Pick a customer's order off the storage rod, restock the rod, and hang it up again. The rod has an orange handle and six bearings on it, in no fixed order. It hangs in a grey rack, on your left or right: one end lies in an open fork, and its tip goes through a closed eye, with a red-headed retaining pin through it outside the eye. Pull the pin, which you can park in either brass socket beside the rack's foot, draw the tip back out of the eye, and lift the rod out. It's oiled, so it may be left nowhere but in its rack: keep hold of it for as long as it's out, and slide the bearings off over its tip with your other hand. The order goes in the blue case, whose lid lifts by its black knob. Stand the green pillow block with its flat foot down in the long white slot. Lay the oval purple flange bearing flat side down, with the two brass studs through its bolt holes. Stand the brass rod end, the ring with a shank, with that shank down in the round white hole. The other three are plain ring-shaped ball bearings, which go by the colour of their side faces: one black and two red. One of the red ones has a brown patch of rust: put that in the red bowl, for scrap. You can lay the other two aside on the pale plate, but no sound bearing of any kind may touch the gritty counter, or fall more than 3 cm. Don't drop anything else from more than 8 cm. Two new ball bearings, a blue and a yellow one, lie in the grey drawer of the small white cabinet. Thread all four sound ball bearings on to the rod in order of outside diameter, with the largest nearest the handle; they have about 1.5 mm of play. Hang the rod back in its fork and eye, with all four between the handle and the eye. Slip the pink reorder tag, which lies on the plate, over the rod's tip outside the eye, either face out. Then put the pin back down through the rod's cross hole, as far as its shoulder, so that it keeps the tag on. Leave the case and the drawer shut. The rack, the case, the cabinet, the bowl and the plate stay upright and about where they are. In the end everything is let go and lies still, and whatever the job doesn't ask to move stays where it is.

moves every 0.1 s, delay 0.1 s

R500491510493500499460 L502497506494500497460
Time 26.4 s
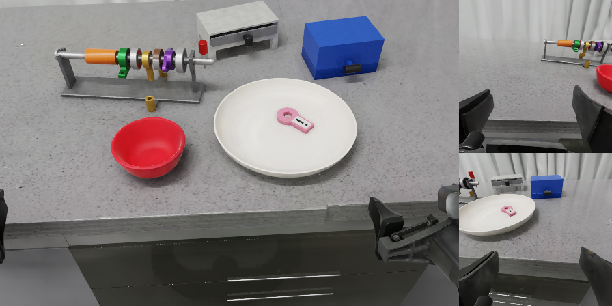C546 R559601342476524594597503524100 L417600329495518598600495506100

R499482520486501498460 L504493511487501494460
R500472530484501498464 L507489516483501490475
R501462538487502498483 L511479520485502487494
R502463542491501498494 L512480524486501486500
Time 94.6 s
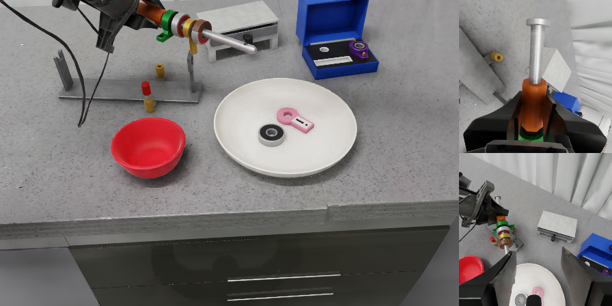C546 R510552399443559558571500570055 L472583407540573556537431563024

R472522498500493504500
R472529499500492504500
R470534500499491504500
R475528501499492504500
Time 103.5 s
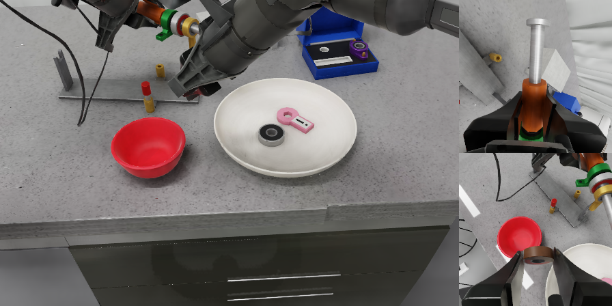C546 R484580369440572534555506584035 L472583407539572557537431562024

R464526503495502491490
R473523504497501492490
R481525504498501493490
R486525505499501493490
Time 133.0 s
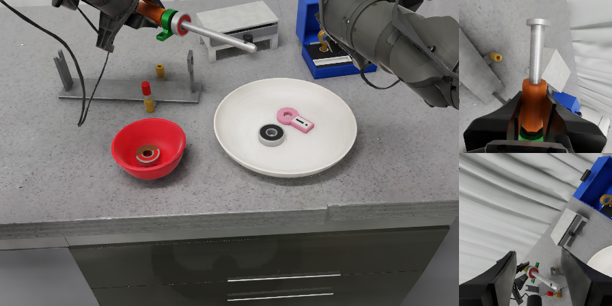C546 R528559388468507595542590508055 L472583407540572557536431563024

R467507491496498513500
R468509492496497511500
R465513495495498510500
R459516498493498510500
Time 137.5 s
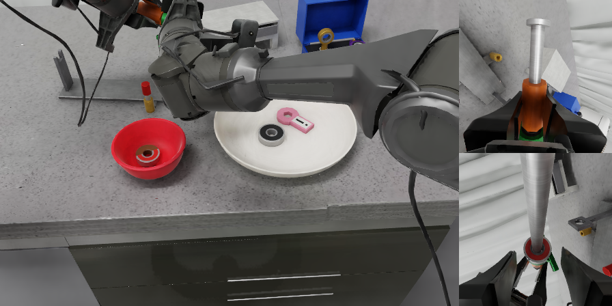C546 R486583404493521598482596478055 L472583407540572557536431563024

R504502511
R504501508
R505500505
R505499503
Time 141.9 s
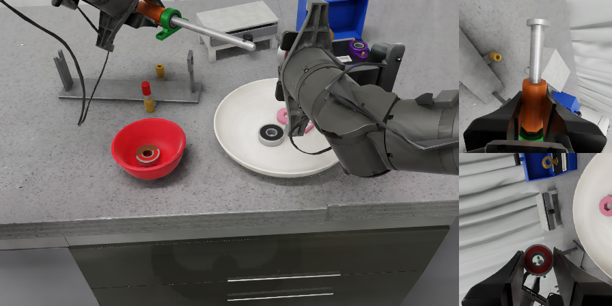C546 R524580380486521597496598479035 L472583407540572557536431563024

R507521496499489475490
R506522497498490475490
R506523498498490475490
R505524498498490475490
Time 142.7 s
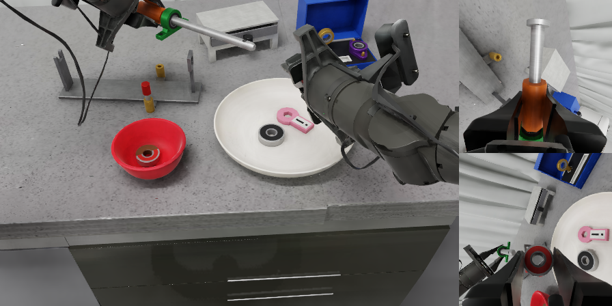C546 R527584377471525592545589490035 L472583407540572557536431563024

R504527500497490477490
R504527500497490478490
R504527500497490478490
R505527500496490479490
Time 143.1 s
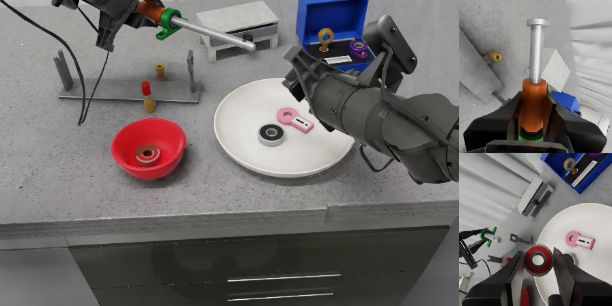C546 R528587376465531588566575500035 L472583407540572557536431563024

R505527501496490480490
R504527501496490480490
R504527501496490481490
R504528501496489481490
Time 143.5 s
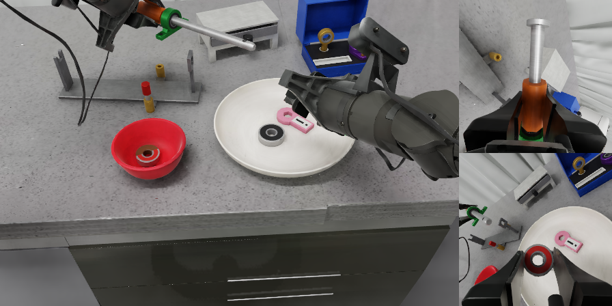C546 R527590375459538582582555515035 L472583407540572557536431563024

R504528502495489482490
R503529503495489483490
R502528504495489483490
R502525505496489485490
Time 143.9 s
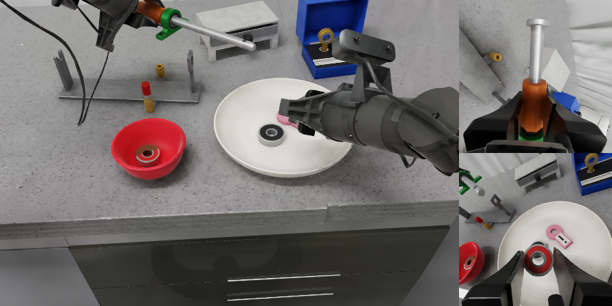C546 R527595373455547576588538529035 L472583407540572557536431563024

R502524506496488486490
R501523506496488487490
R500523506495488488490
R499519506494494494490
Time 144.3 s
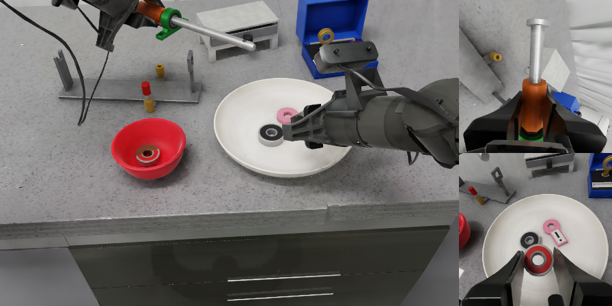C546 R527599373452556568586515549035 L472583407540572557536431563024

R499519505493494495490
R498520505493494495490
R498520505494494495490
R498520504494493495490
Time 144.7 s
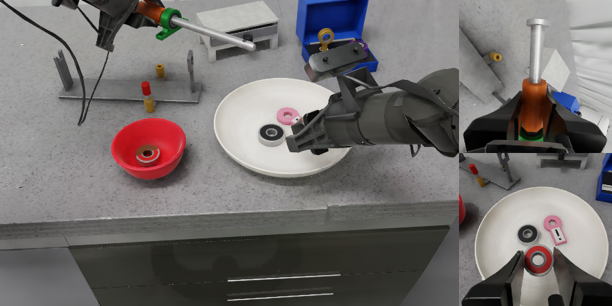C546 R526603373451562561581506559035 L472583407540572557536431563024

R498519504494492495490
R497519504493493496490
R497516504493497499490
R496513504493501503490
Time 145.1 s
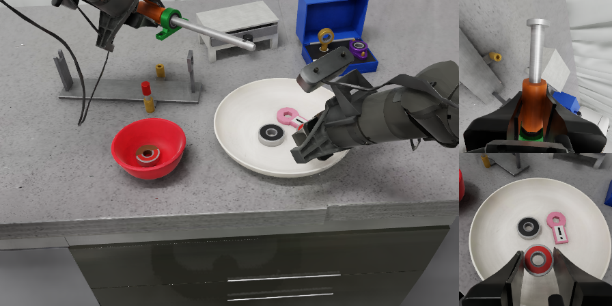C546 R526605372450567555572497569035 L472583407540572557536431563024

R496511504493504505490
R496511505494505506490
R497511505494506506490
R497511504494506506490
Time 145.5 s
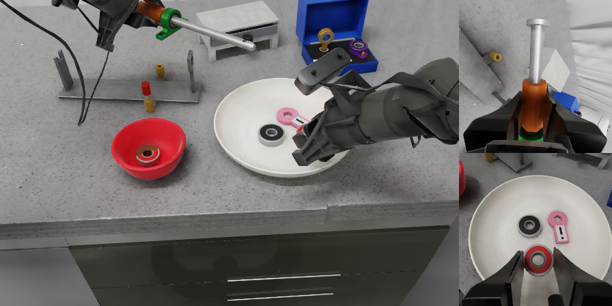C546 R525606372450568554571497570035 L472583407540572557536431563024

R497508504495505506490
R498503504497504504490
R499500503499503503490
hold
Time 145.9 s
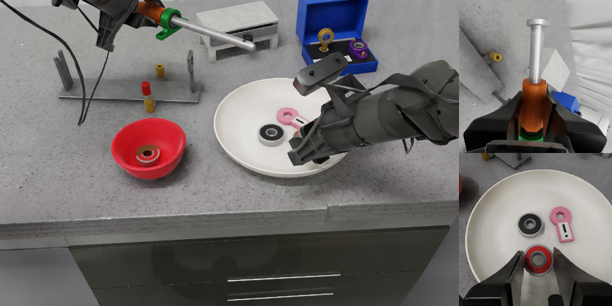C546 R525609373449568553574503567035 L472583407540572557536431563024

hold
hold
hold
hold
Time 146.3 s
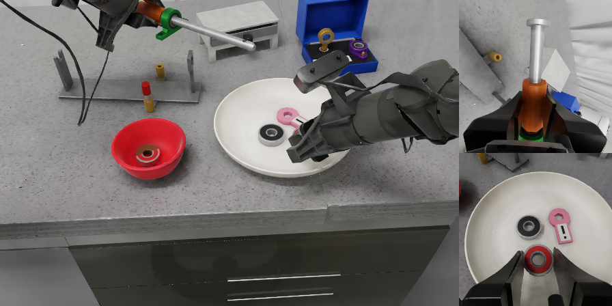C546 R525608373449568553575504566035 L472583407540572557536431563024

R500509499
R500518498499499499490
R500522497
R500522496
R500515496
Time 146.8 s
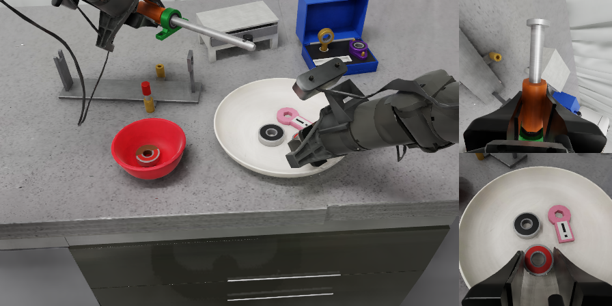C546 R525613374450567554575503566035 L472583407540572557536431563024

R499509495
R497506494
R497505494498498501490
R497505493498498501514
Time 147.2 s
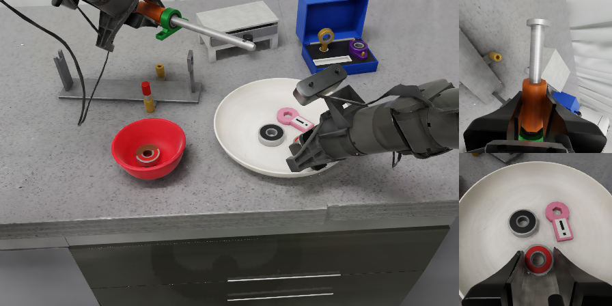C546 R526614375451567555576502565035 L472583407540572557536431563024

R496505493498498500513
R497504494498498500511
R497502496
R498502496
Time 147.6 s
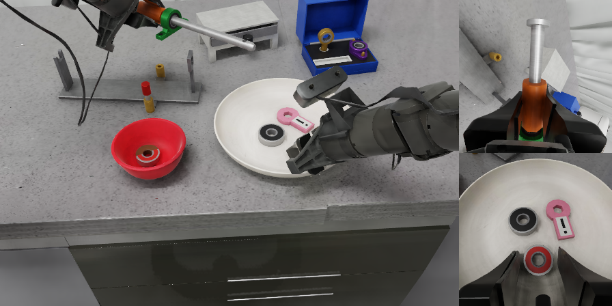C546 R526614374451568555576503565047 L472583407540572557536431563024

R498502497
R499493495
R501485494
R502478494
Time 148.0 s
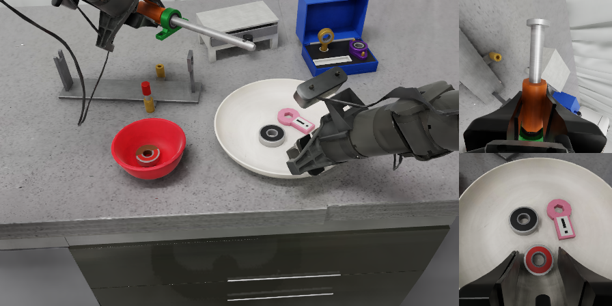C546 R526614373450568553575503566047 L472583407540572557536431563024

R503473497
R502455504503500501500
R500440509504499502500
R493432515504498502500
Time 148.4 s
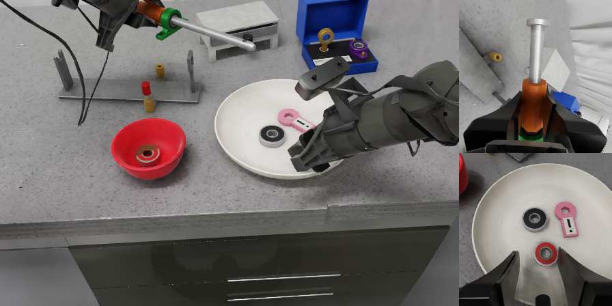C546 R524604370448570549571505570047 L472583407540572557536431563024

R487432518503497502500
R480435524503497502507
R474439529503497502507
R468446533503497502500
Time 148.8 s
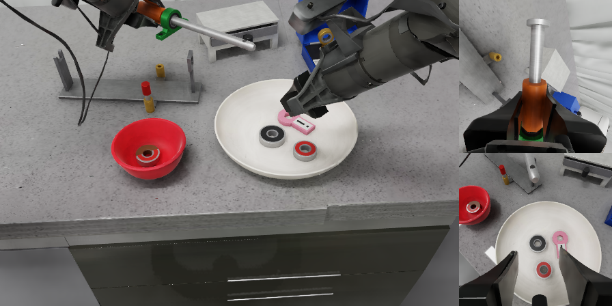C546 R518585375445570545566505575053 L472583407540572557536431563024

R465449536503497503500
R462452539504497503500
R459454541505497504500
R460461539505498504500
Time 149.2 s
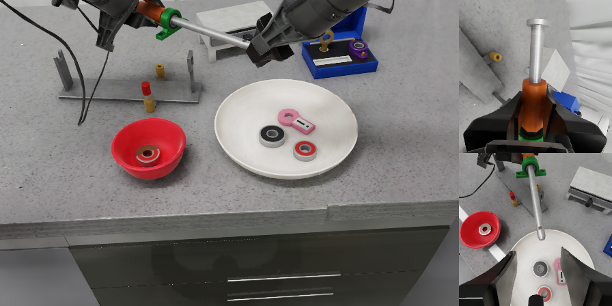C546 R508575383443572540562505578053 L472583407540572557536431563024

R463467536506498505500
R467470531506498505500
R467475531507498505500
R467479530507498506500
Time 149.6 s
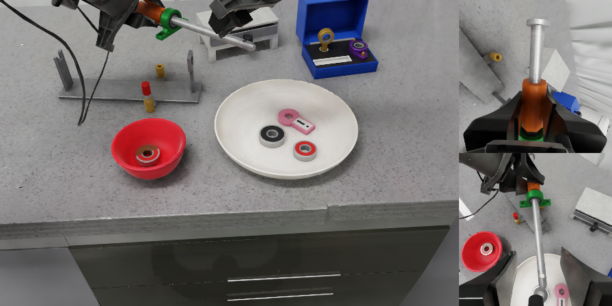C546 R494571394442573536558506581053 L472583407540572557536431563024

R468480528507498506500
R478478520507499506500
R483480514508500506500
R486481512509500506500
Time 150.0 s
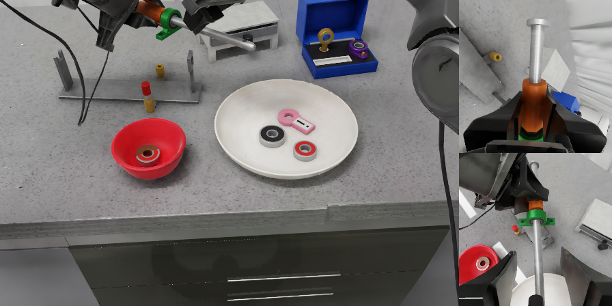C546 R487575400441574532555508583053 L472583407540572557536431563024

R487480512509500507500
R487478513510500507500
R488474512511501508500
R488471510511500508500
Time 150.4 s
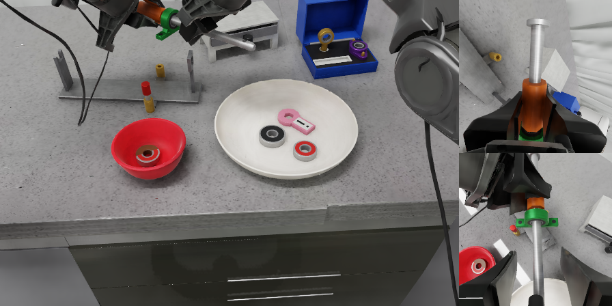C546 R484581402442575530554509583053 L472583407540572557536431563024

R488470510511500508500
R489471509511500508500
R489470510511500508500
R490468509511501508500
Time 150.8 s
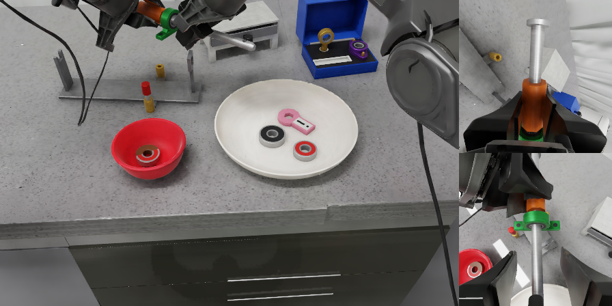C546 R483583403441575530553508584053 L472583407540572557536431563024

R491467507510501508500
R492464506510501508500
R493463506511501508500
R493462506511501508500
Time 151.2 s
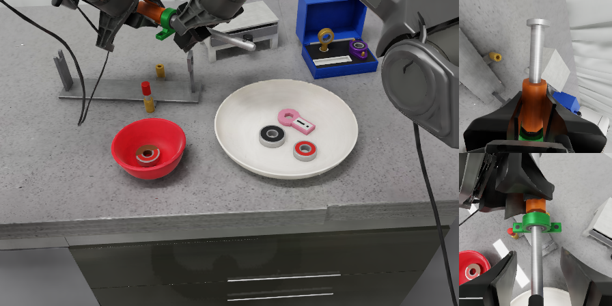C546 R482585404441575530553508584053 L472583407540572557536431563024

R493463506511501508500
R495466504509501507500
R497473502507501505500
R499484501504501503500
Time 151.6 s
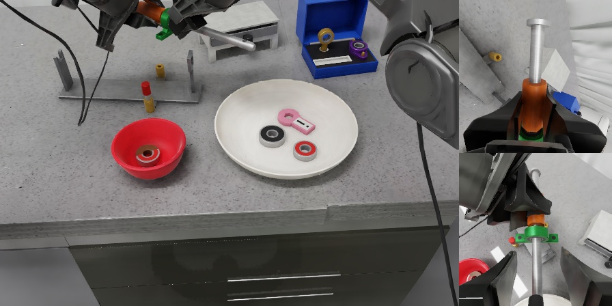C546 R480578405437570535553506585053 L472583407540572557536431563024

R499494501
hold
R500502501
hold
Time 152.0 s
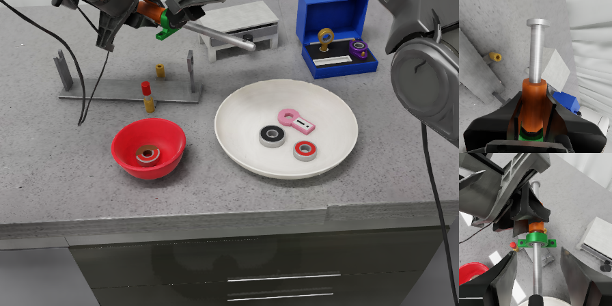C546 R480574406436567537553504584053 L472583407540572557536431563024

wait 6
R496506504
R492510506
R490513508
R492510506
R494507505
R495505505
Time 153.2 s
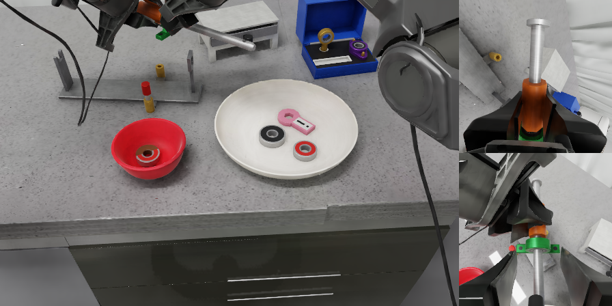C546 R477578407436568536553505585053 L472583407540572557536431563024

R495505505
R495505506
R495506506
R495505506
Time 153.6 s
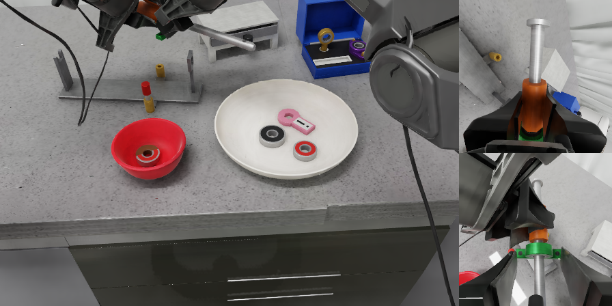C546 R475580408436568536553505585053 L472583407540572557536431563024

R497503504
R499501503
R500499502
R501498501
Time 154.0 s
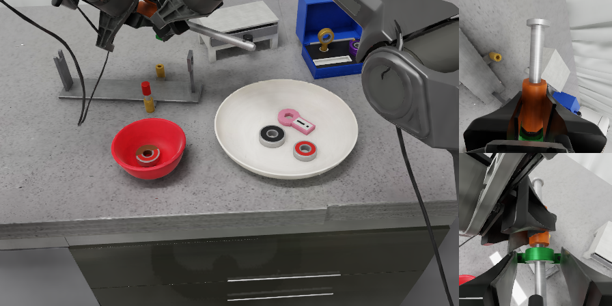C546 R474582409436568536553505585053 L472583407540572557536431563024

R501498501
R501498501
R501499501
R501499501501501499488
R501499500501500500488
R500499500501500500493
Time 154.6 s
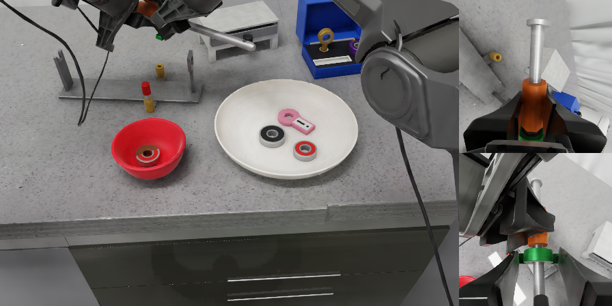C546 R474582409437568537554504584043 L472583407540572557536431563024

hold
hold
hold
R501500499500500500460
